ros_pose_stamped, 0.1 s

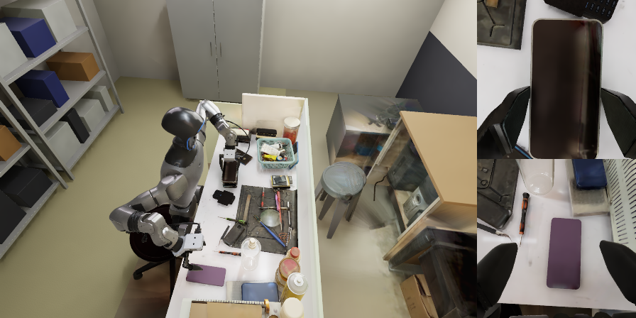R 140 -314 128, 67 8 -74, 12 -99 0, 80. L 138 156 58, 6 -47 -88, -99 -14 1, 68. Camera 331 -650 1002, -13 68 -73, 98 18 0
right_pose: {position: {x: 0.1403, y: -0.3141, z: 0.1284}, orientation: {x: -0.931, y: -0.056, z: -0.361, w: 0.020}}
right_gripper: {position: 0.0805}
left_pose: {position: {x: 0.1376, y: 0.1555, z: 0.0583}, orientation: {x: 0.732, y: -0.635, z: 0.182, w: 0.166}}
left_gripper: {position: 0.0676}

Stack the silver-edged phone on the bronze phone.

right_pose: {position: {x: 0.1405, y: -0.3139, z: 0.1284}, orientation: {x: -0.930, y: -0.057, z: -0.361, w: 0.020}}
right_gripper: {position: 0.0818}
left_pose: {position: {x: 0.1386, y: 0.1567, z: 0.0557}, orientation: {x: 0.734, y: -0.633, z: 0.185, w: 0.162}}
left_gripper: {position: 0.0815}
